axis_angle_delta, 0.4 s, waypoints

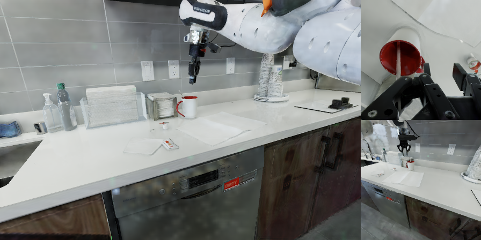R 800 10 206, 14 12 -98, -76 65 -3, 37. Camera 18 388 283, 89 -35 -30, -38 -93 -5

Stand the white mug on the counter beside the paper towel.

done
